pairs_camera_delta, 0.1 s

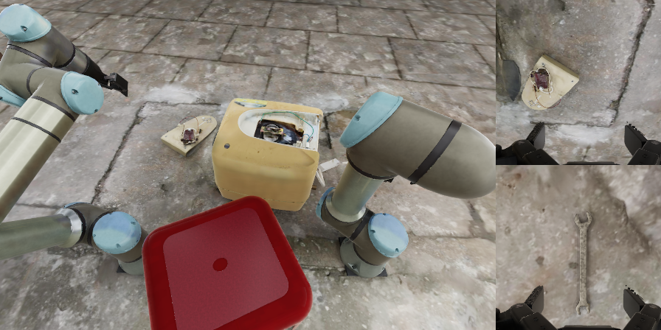R 521 55 1018, 1 62 79, -76 -51 41, 88. L -440 -234 774, 2 15 99, -100 0 2, 88. Camera 888, -1 -61 -79

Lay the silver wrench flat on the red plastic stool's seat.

R: rotation rx=+0.0 ry=+0.1 rz=+0.0 grip=-4
